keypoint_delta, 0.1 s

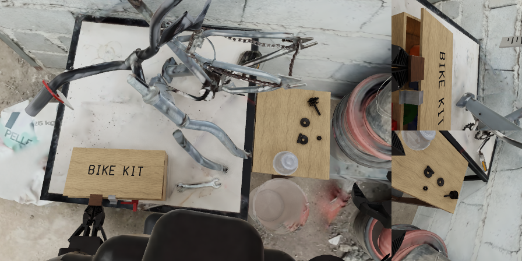R 466 880 69, -24 58 78, 95 -1 30, 94. L -279 933 -8, 3 39 92, 100 0 -3, 0. Camera 1051, 0 98 22, 100 0 0

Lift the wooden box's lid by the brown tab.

L501487503501496502501496502
